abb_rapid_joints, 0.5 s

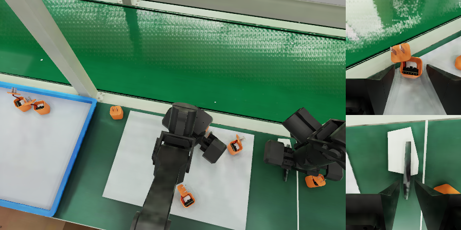R joints 28 108 71 -53 0 52, 293 -151 21, 0 0 -100, -40 -92 0, 26. L joints -22 116 68 -1 18 20, 440 76 27, 47 -52 -72, -75 -67 -1, 57. Camera 218 196 681, 39 -6 -92, -15 -99 0
T_ROB_R: MoveAbsJ [28.3,108.1,71.0,-52.9,0.0,51.8], vmax, fine, tool0;
T_ROB_R: g_MoveTo 26.0;
T_ROB_L: MoveAbsJ [-21.9,115.7,67.8,-0.9,17.7,19.8], vmax, fine, tool0;
T_ROB_L: g_MoveTo 57.3;

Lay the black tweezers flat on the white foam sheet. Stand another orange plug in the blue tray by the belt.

T_ROB_R: MoveAbsJ [28.2,108.7,70.4,-51.6,-0.4,51.8], vmax, fine, tool0;
T_ROB_R: g_MoveTo 0.0;
T_ROB_L: MoveAbsJ [-22.0,117.1,68.4,0.2,17.9,19.5], vmax, fine, tool0;
T_ROB_L: g_MoveTo 23.0;
